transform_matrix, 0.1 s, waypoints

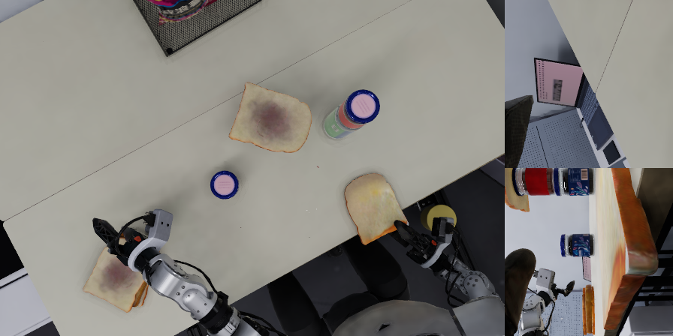R 132 -155 10, 91 42 -3, -3 -1 -100, 82. L 402 370 112, 79 43 -44, -39 -20 -90, 83. Camera 339 91 986, 5 -2 -100, -45 -90 0
right matrix: 0.417 -0.034 0.908 0.132 -0.909 -0.007 0.417 -0.155 -0.008 -0.999 -0.033 0.010; gripper: 0.082
left matrix: 0.473 -0.390 0.790 0.402 -0.881 -0.202 0.428 0.370 -0.007 -0.898 -0.439 0.112; gripper: 0.083

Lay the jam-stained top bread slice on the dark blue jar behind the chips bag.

right matrix: 0.416 -0.035 0.909 0.132 -0.909 -0.007 0.416 -0.156 -0.008 -0.999 -0.034 0.010; gripper: 0.083
left matrix: 0.476 -0.389 0.789 0.401 -0.880 -0.204 0.430 0.371 -0.007 -0.898 -0.439 0.112
